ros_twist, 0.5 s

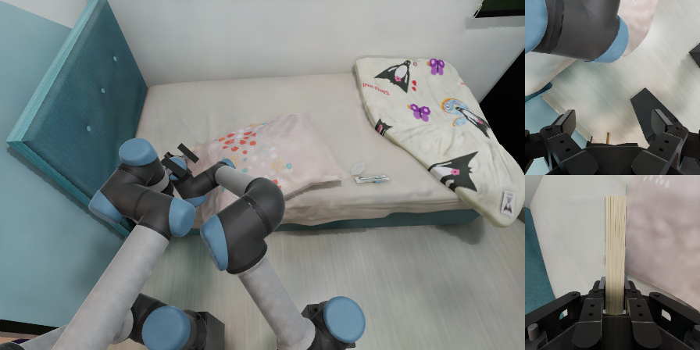R 652 314 118, 64 21 -74, -45 -67 -59, 16. L 334 252 302, -1 1 -100, -65 -76 0, 85. Camera -80 -32 1088, 55 -1 -83, -6 -100 -2

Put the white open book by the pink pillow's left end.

right_twist: {linear: {x: -0.001, y: -0.001, z: -0.005}, angular: {x: 0.00, y: 0.00, z: 0.00}}
right_gripper: {position: 0.000}
left_twist: {linear: {x: 0.000, y: 0.000, z: 0.000}, angular: {x: 0.00, y: 0.00, z: 0.00}}
left_gripper: {position: 0.085}
